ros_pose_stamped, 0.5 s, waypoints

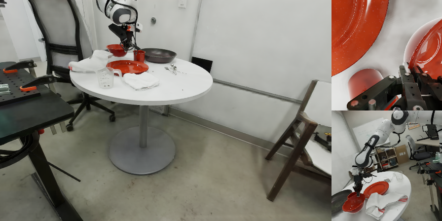R 776 180 94, 18 40 -90, -6 92 40, 5. Camera 16 -769 350, 69 50 -52, 63 -77 10
pose: {position: {x: 0.7761, y: 0.1798, z: 0.0941}, orientation: {x: -0.009, y: 0.974, z: 0.204, w: 0.095}}
gripper: {position: 0.0055}

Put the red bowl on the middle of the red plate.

pose: {position: {x: 0.7444, y: 0.1139, z: 0.1507}, orientation: {x: -0.002, y: 0.977, z: 0.200, w: 0.078}}
gripper: {position: 0.0002}
